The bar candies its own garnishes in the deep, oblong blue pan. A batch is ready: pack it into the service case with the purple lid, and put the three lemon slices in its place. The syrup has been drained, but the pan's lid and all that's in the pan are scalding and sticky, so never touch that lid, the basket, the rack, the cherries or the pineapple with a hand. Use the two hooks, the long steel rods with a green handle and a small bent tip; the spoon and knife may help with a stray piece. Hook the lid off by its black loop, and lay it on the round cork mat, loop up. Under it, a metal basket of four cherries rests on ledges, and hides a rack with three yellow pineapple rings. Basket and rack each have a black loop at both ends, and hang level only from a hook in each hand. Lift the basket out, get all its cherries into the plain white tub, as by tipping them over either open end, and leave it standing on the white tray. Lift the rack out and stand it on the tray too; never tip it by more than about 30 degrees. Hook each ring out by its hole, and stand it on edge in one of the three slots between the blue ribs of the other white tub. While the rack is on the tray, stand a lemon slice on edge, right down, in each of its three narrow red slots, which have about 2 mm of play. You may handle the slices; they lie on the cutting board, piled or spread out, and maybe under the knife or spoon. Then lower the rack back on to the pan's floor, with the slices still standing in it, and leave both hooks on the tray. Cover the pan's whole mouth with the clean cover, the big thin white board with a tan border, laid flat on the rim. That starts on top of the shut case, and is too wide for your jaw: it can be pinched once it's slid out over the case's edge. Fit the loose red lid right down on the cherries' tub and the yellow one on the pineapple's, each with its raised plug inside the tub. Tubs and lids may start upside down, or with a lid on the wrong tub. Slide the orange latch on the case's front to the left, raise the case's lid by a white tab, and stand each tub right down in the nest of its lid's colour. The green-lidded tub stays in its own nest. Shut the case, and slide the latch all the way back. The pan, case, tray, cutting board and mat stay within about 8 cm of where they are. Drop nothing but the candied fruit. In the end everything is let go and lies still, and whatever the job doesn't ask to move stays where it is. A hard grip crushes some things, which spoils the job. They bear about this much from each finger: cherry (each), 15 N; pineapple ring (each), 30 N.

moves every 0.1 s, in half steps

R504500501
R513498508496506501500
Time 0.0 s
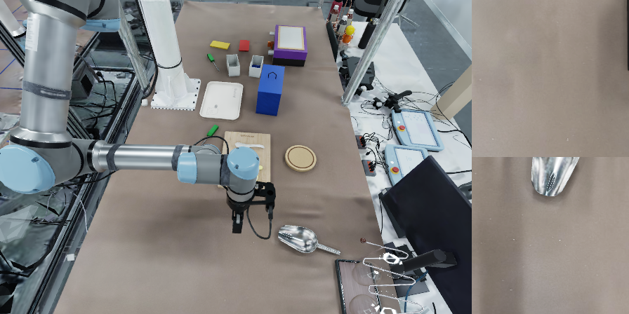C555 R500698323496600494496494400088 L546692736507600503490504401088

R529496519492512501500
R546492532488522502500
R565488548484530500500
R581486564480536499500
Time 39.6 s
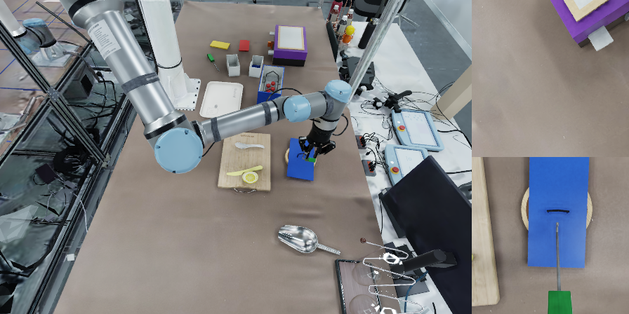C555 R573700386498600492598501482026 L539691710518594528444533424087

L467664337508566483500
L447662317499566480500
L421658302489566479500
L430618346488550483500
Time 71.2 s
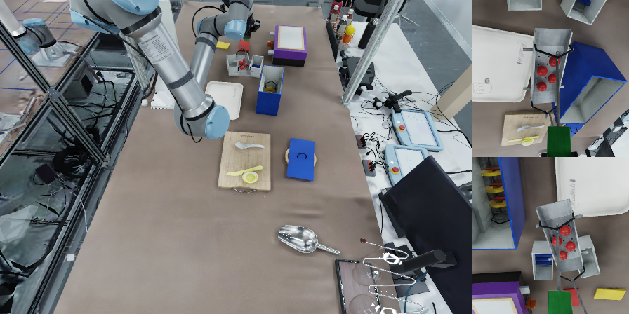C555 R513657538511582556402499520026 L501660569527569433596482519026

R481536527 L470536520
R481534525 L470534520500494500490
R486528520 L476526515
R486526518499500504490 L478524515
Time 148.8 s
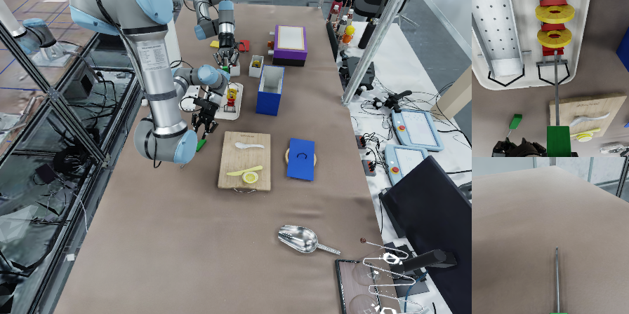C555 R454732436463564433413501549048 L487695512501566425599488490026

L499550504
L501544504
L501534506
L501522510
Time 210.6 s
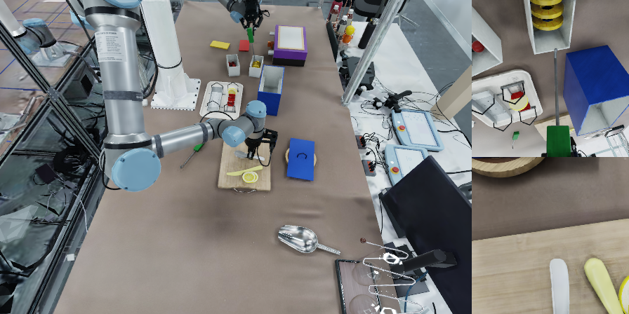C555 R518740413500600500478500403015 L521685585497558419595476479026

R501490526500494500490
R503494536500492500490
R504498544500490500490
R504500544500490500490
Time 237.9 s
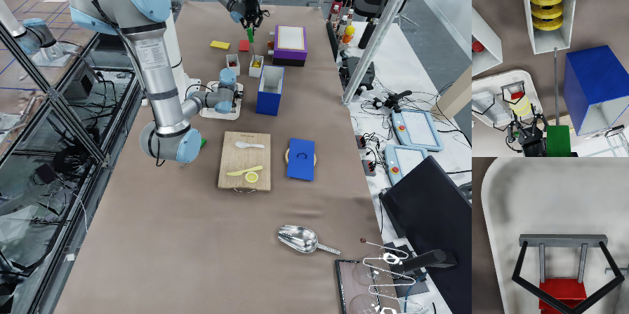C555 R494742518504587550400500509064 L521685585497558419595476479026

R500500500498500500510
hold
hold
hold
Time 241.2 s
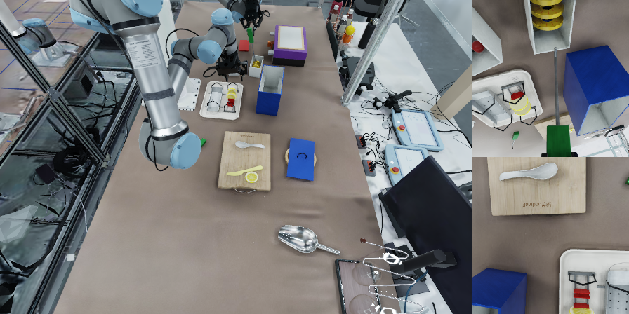C555 R499685485515598515402514511068 L521685585497558419595476479026

hold
R510520485492500499500
R535572441471502498500
R562644371443502495500
R584712286409500495500
R568686308419500498500
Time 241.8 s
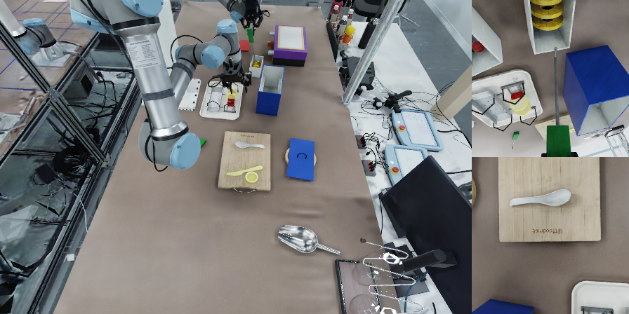C555 R506699472517598495402518509068 L521685585497558419595476479026

R547638349437498500500
R545648301420494502500
R545660234396486507500
R537634268408488508500
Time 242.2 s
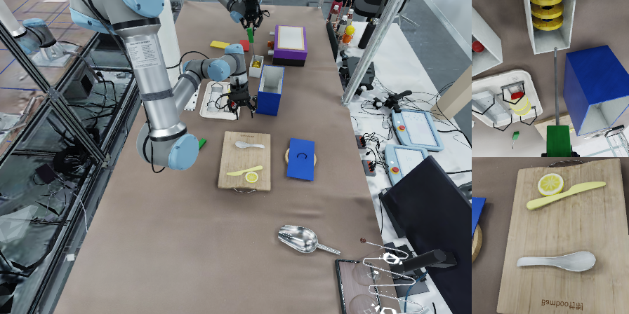C555 R512719448517591463402519501068 L521685585497558419595476479026

R524596320430490507500
R518588292419484512500
R515580264407480518500
R511564299421482516500
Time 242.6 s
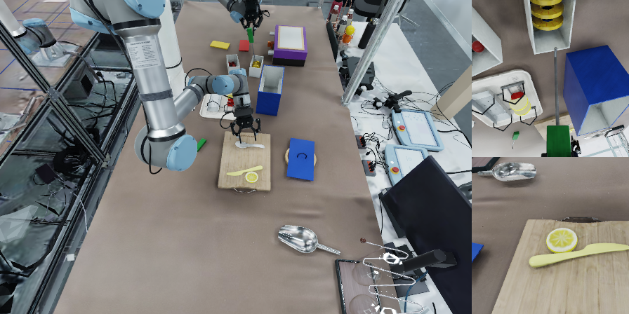C555 R515730422517574435401513489068 L521685585497558419595476479026

R509550299420480518500
R504532342436484516500
R502520387453488512500
R499512430469494508500
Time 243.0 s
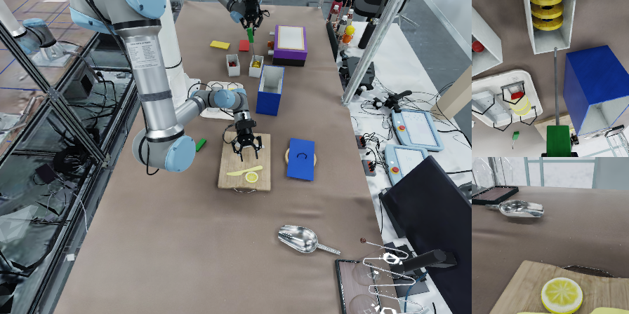C555 R517735403518554418402503480068 L521685585497558419595476479026

R499506460483496506500
R497504480490498503500
R497504490
R497502494
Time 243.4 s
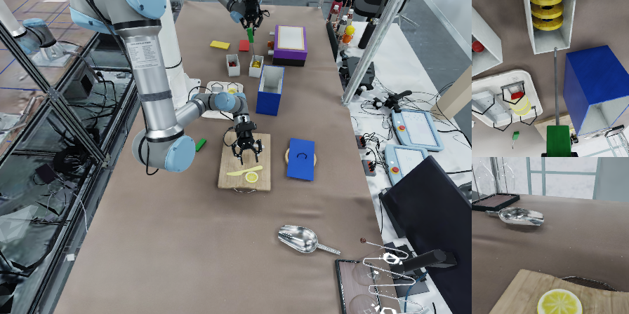C555 R517735399519550415402500479068 L521685585497558419595476479026

R498502496
R498502496
R498502496
R498502496
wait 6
R503506492
R506510481
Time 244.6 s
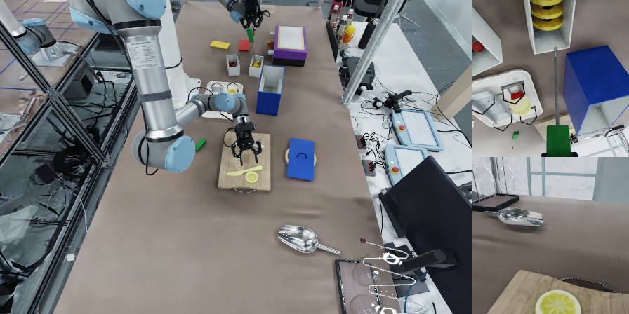C555 R516736398518549415402499479068 L521685585497558419595476479026

R507514475
R509514473
R508514471
R508514471
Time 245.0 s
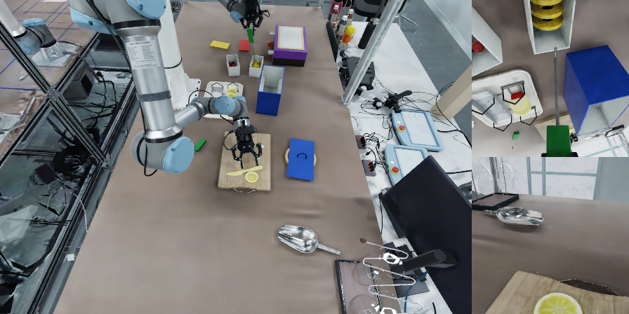C555 R517737396518549415402499478068 L521685585497558419595476479026

R509514473
R509512473
R507510475
R507510477
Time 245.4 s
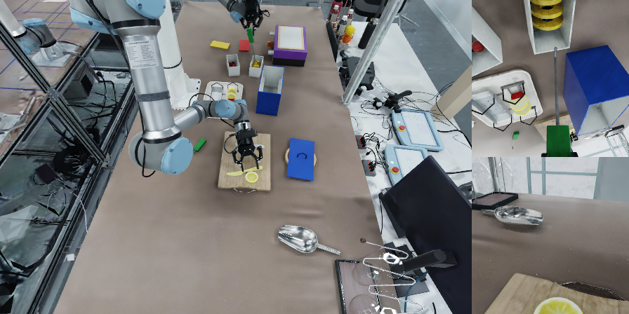C555 R517739392518549415402499478068 L521685585497558419595476479026

R508508481
R506508483
R506508485
R506508485
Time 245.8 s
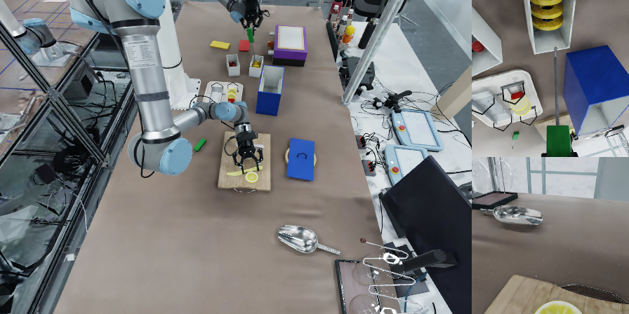C555 R518741390518549415402499478068 L521685585497558419595476479026

R504506487
R504506487
R505506489
R505504491
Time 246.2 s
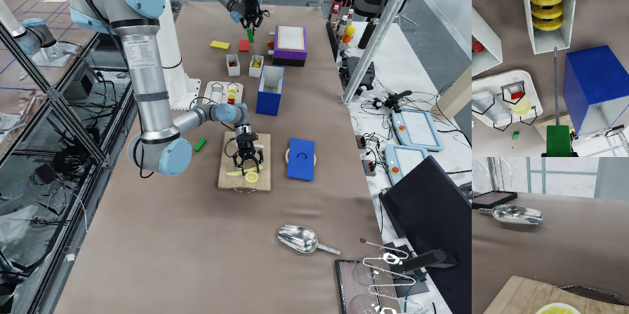C555 R518741389518549415402499478068 L521685585497558419595476479026

R505504491
R505504491
R505504491
R503504492
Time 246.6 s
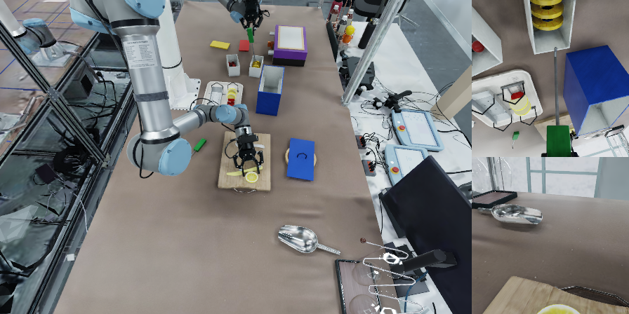C555 R518742388518549415402499478068 L521685585497558419595476479026

R503504494
R503504494
R505504493
R505504493
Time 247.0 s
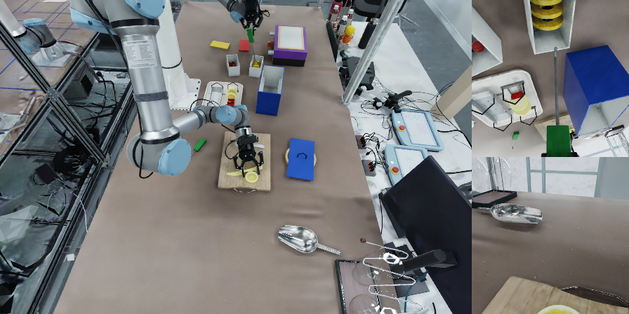C555 R518743387518549415402499478068 L521685585497558419595476479026

R505504491
R503502494
R503502494
R503500496
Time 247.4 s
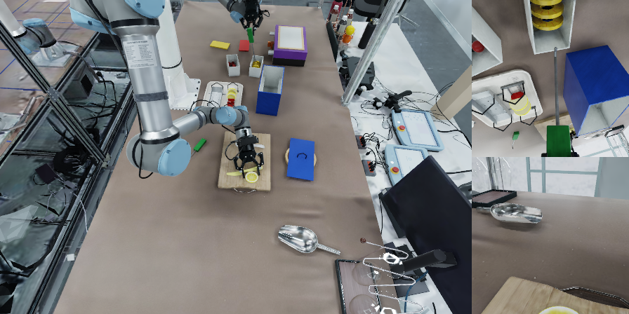C555 R519743386518549415402499478068 L521685585497558419595476479026

R504500498
hold
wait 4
R502498500502500500460
R500498500502500500460
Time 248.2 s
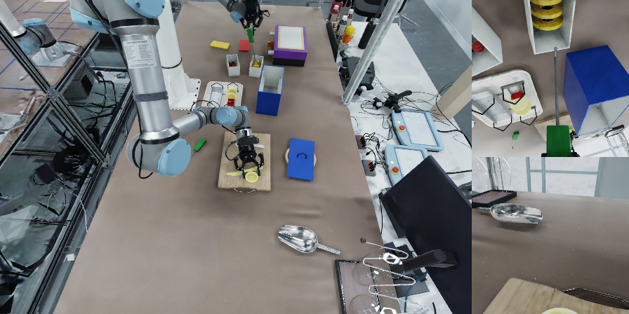C555 R519743386518550415402500479068 L521685585497558419595476479026

R500500500500500500460
hold
R498500500500500500460
R498500500500500500460
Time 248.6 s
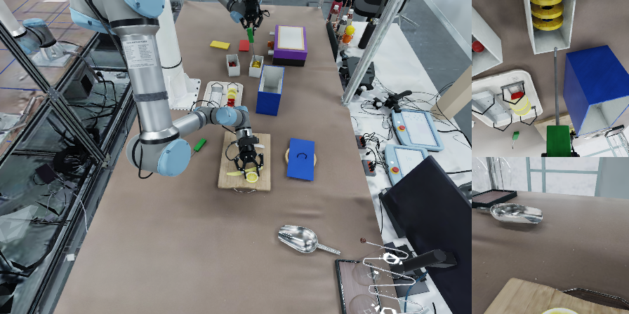C555 R519743386519550415402500478058 L521685585497558419595476479026

R498500500500500500460
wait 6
R499460504
R499422506502500500490
R495390525510502499490
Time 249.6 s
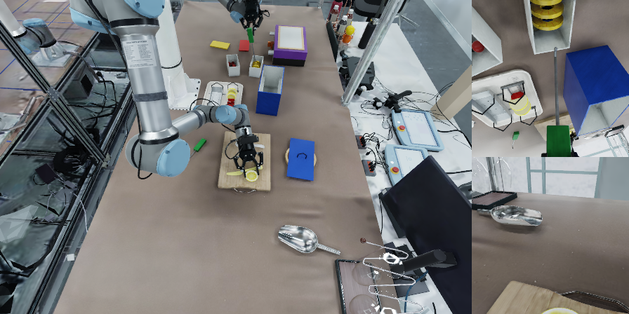C555 R519740387519550415402500478058 L521685585497558419595476479026

R493370539516504496490
R488362562526506495490
R484360579531506494490
R481358591537506493490
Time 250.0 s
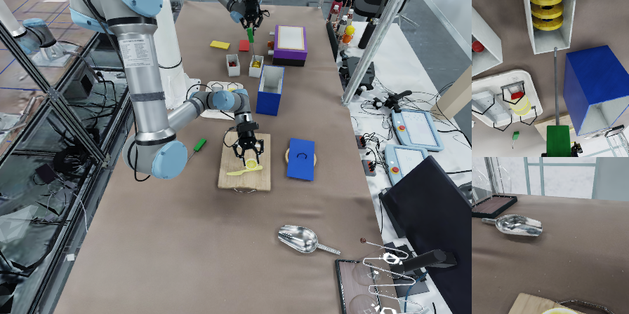C555 R518726392518556419402503480058 L521685585497558419595476479026

R480358597539506493490
R479358601541506493490
R479358601541506493490
R479356605541506491490
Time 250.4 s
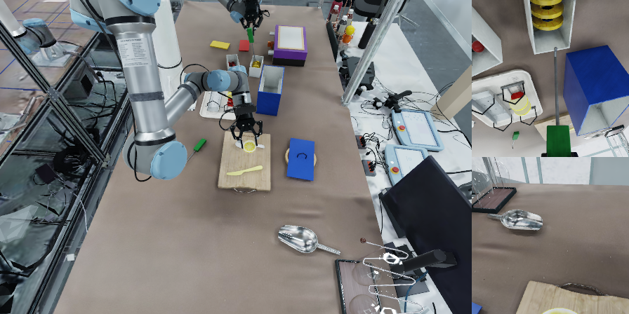C555 R515709404518568429402509484058 L521685585497558419595476479026

R479356605541506491490
R479356605541506491490
R479356605543508491490
R479356605543508493490
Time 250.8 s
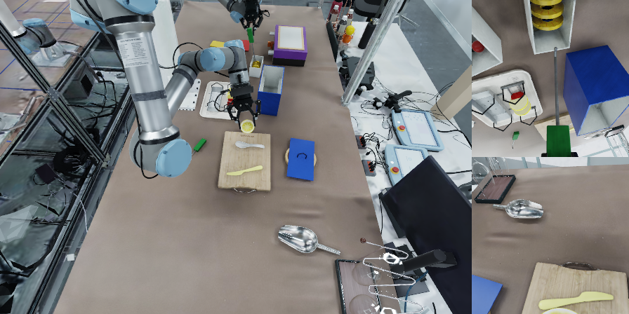C555 R512690418519580443402515489058 L521685585497558419595476479026

R479356607543508493490
R479356607543506493490
R479356607541506491490
R484390581531504492490
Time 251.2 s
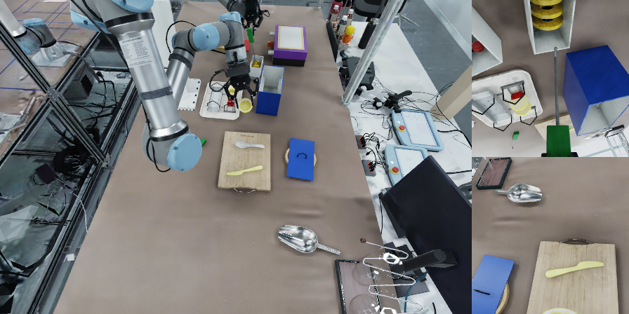C555 R509673431520588457402520495058 L521685585497558419595476479026

R489424556522504495490
R494456531512502497490
R498478514506502499490
R501488508
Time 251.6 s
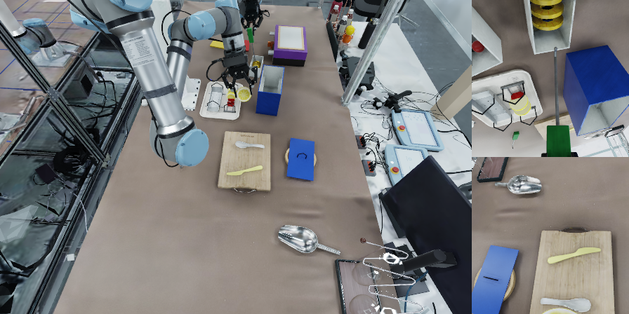C555 R508666436521590463402521497058 L521685585497558419595476479026

R502494504
R502496502
hold
hold
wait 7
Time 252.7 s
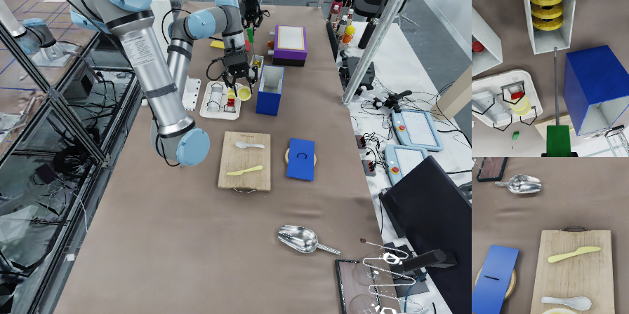C555 R508665437521591463402522498058 L521685585497558419595476479026

hold
R501504504
R506512515504500499490
R512524533510498497490
R519542556516498496490
R524560578520498497490
R527578599526498497490
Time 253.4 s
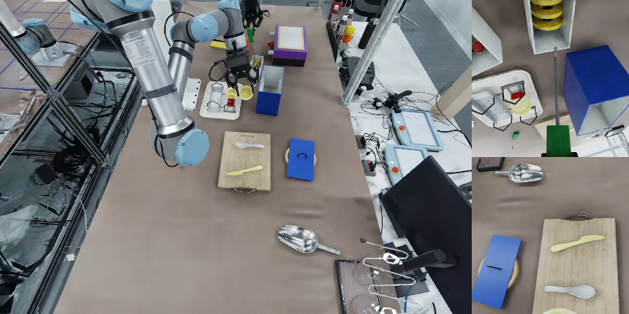C555 R511669443522592468403523498058 L521685585497558419595476479026

R529594617532500498490
R527608634536500497490
R523620646540500499490
R516630655544500500490
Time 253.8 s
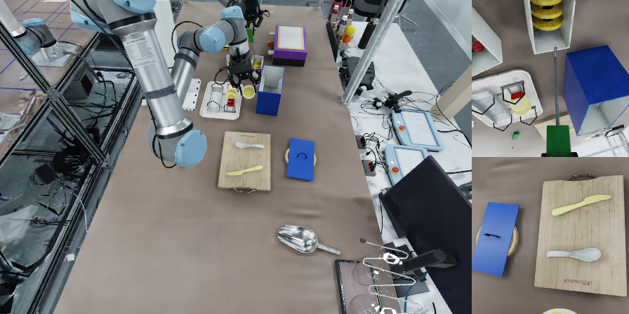C555 R514680456523595480403524501058 L521685585497558419595476479026

R506638660547498502490
R496642662549498506490
R484644659551498508490
R471644653552498510490
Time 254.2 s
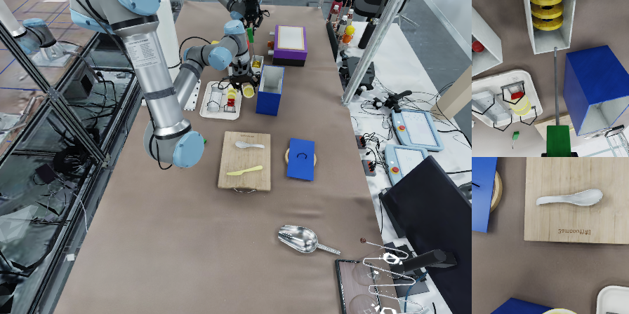C555 R515698478522597502403522506058 L521685585497558419595476479026

R458640644552498512490
R446636632550498514490
R436628619548498516490
R426620604546498516490
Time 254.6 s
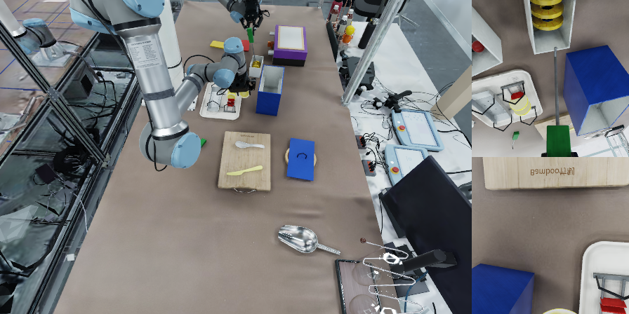C555 R511713493518596520402517509058 L521685585497558419595476479026

R423610590542498517490
R419598575540498517490
R421586562536498518490
R423574548532498516490
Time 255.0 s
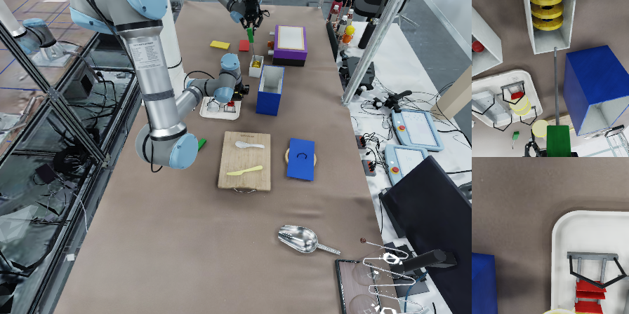C555 R501727505511591539401507510058 L521685585497558419595476479026

R432560537526498515490
R443548525522498511490
R456534518515498508490
R471522510509498505490
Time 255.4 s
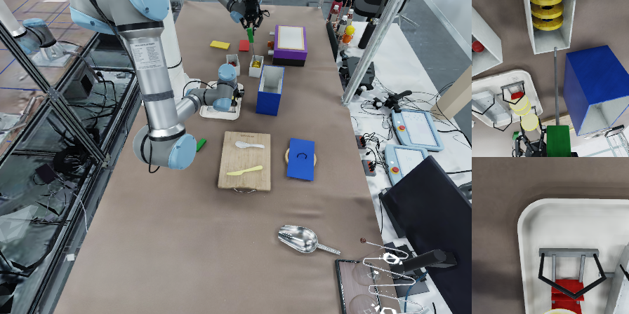C555 R495733508506588548400501510058 L521685585497558419595476479026

R480514504504498503490
R488508502
R492504501
R494504501
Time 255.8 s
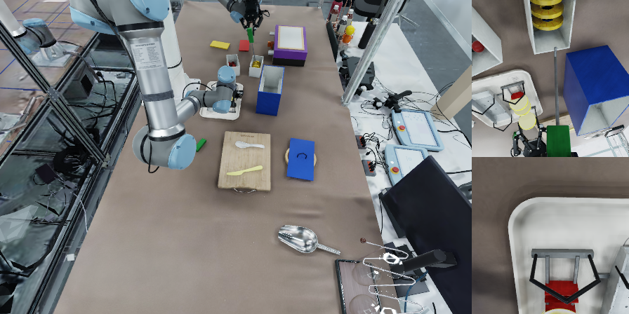C555 R493734509505587549400500509058 L521685585497558419595476479026

R494502501
R496502501
R496502501
R496502501
R496502501
R496500501
R496500501
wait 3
R498502500
R498504500
R500506500
R500508500
R500510498
R502510498
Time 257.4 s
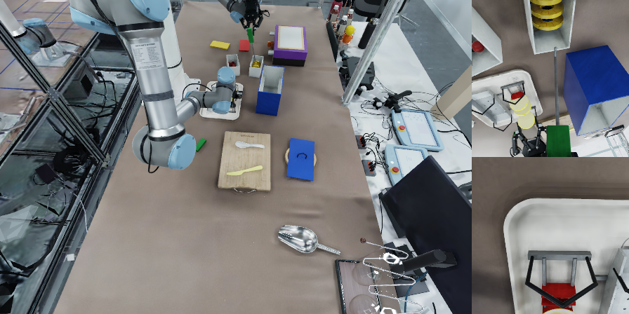C555 R492735509504587549400500509058 L521685585497558419595476479026

R502508500
R502510500
R502508500
R502508500
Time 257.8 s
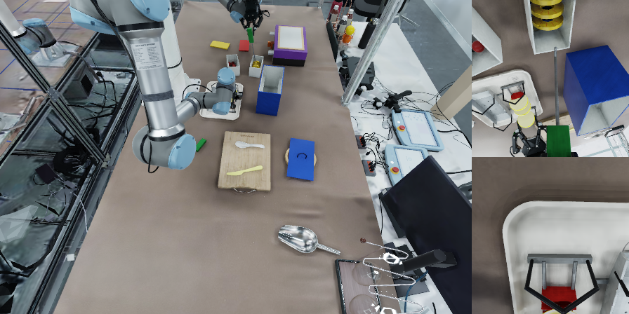C555 R492736509504587549400500509058 L521685585497558419595476479026

R502508502
R502508502
R502508502
R500508502
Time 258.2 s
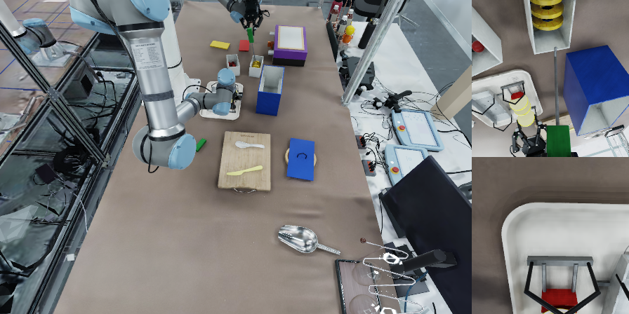C555 R492737509504587549400500509058 L521685585497558419595476479026

R500508502
R500508502
R502508502
R502508502
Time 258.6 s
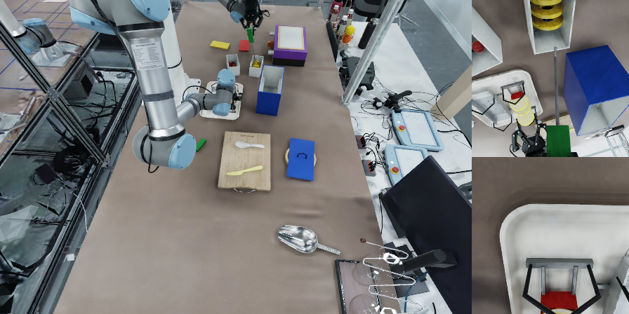C555 R492738509504587549400500509058 L521685585497558419595476479026

R502508502
R502508502
R502508502
R502506502
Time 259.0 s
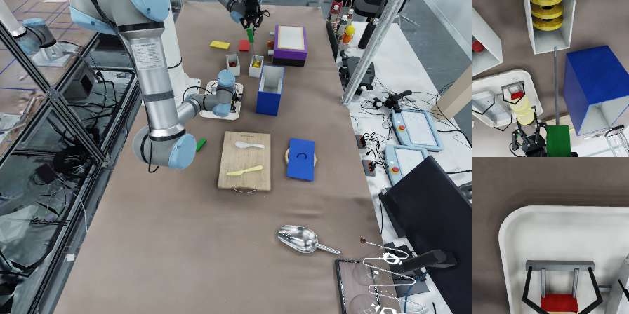C555 R492738509504587549400500509058 L521685585497558419595476479026

R502506502
R502506502
R502508502
R502508502
